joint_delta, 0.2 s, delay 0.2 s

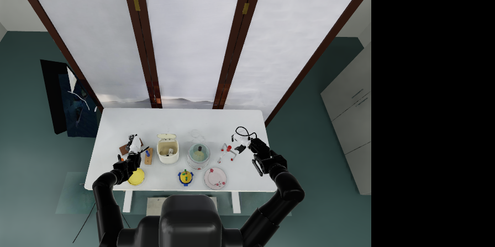R joints 115 -44 -60 78 -53 -6 12, 486 -300 195, -10 49 -87, 98 20 0, 42, tips -53 122 179, -56 183 195, -58 128 143, -77 133 132, -96 140 122. L joints -71 19 35 -51 125 -8 30, 563 345 35, 33 62 -71, 77 -61 -17, 14, tips 38 119 197, 41 171 209, 43 126 150, 65 130 145, 85 133 139. Camera 22 -6 1269, 49 -1 -87, 0 -100 1

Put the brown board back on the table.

R500500500500500500500506t500500500i500499500 L517484499529500509498486r500500500
